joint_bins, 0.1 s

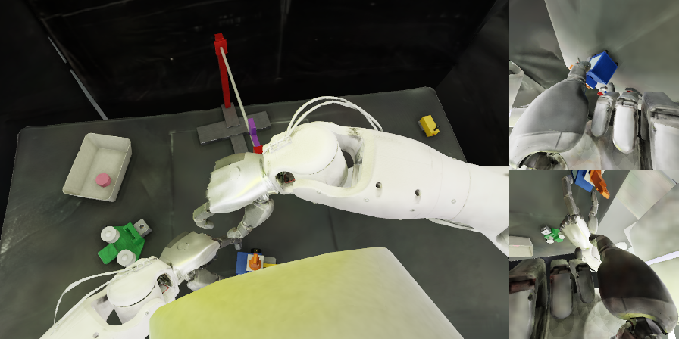R joints 80 -38 6 105 -107 22 19, 331 64 222, -23 27 -94, -51 -85 -12, 27, tips -50 -77 198, -45 -111 197, -27 -77 97, -7 -79 92, 11 -86 82. L joints 21 -58 33 112 -112 1 -3, 295 60 52, -14 -54 -83, 97 -26 0, 58, tips -55 60 198, -54 129 198, -27 78 98, -5 80 93, 13 86 84. Camera 171 32 800, 41 -7 -91, -17 -99 0

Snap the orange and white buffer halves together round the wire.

128 128 128 128 128 128 128 79 128 128 128 128 128 128 128 128 128 128 128 128 128 128 128 129 122 132 139 134 133 123 158 128 128 128 128 128 128 128 128 128 128 128 128 128 128 128
